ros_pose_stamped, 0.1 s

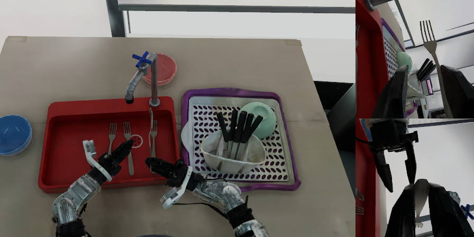R 330 25 158, 37 91 18, -1 -19 98, 14. L 389 82 141, 76 -65 4, -20 -17 97, 34. Camera 12 2 885, 52 -6 -85, -3 -100 6
right_pose: {position: {x: 0.3303, y: 0.0250, z: 0.1584}, orientation: {x: 0.144, y: 0.625, z: 0.757, w: 0.122}}
right_gripper: {position: 0.0141}
left_pose: {position: {x: 0.3895, y: 0.0817, z: 0.1414}, orientation: {x: 0.662, y: 0.204, z: 0.382, w: 0.612}}
left_gripper: {position: 0.0344}

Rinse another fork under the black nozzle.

right_pose: {position: {x: 0.3293, y: -0.0016, z: 0.1809}, orientation: {x: 0.227, y: 0.581, z: 0.778, w: 0.078}}
right_gripper: {position: 0.0000}
left_pose: {position: {x: 0.3926, y: 0.0894, z: 0.1300}, orientation: {x: 0.710, y: 0.180, z: 0.394, w: 0.555}}
left_gripper: {position: 0.0356}
